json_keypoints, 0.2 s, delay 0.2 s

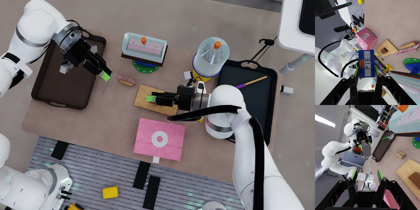R 439 3 233, -4 98 -17, 45 -14 -88, 73. L 484 184 243, -40 -80 -45, 62 12 -77, 54. Camera 232 -73 1048, 21 5 -98, 22 -98 0
{"right": {"points": [443.2, -114.7, 253.5, 417.8, 9.8, 274.2, 459.4, -2.8, 192.0]}, "left": {"points": [531.8, 279.5, 297.7, 506.6, 188.5, 214.9, 460.6, 179.3, 272.0]}}

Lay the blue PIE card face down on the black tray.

{"right": {"points": [443.9, -114.8, 254.6, 418.0, 9.5, 275.6, 460.1, -2.8, 193.3]}, "left": {"points": [521.4, 236.9, 269.8, 488.7, 127.7, 228.7, 470.7, 127.5, 257.5]}}
